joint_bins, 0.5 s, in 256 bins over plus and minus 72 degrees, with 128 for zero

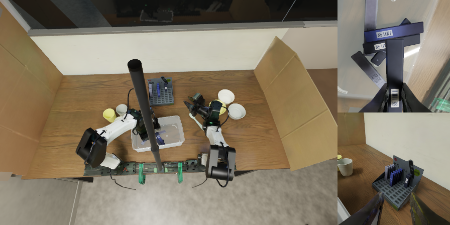R joints -9 67 27 30 -54 -16, 334 -168 234, 70 71 -10, 71 -69 11, 33. L joints -38 84 55 -58 14 28, 169 71 85, -11 -20 -97, -90 -40 19, 17. Camera -166 -43 1007, 48 -2 -88, -4 -100 0

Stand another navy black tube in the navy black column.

128 128 128 128 128 128 91 135 125 129 136 146 62 35
